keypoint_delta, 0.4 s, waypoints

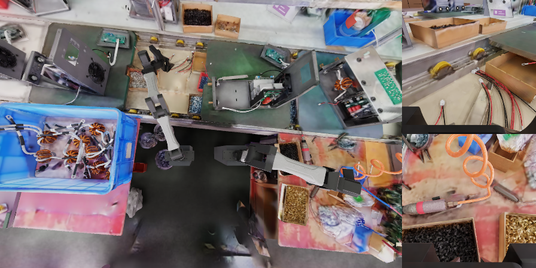R 586 681 -129, 62 78 -6, -4 -4 -100, 30. L -187 848 615, 71 25 65, 68 -2 -74, 52. Camera 898, 4 99 12, 100 -4 0

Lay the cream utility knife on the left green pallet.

R500500500500500495500500504 L503504501497500501504501495
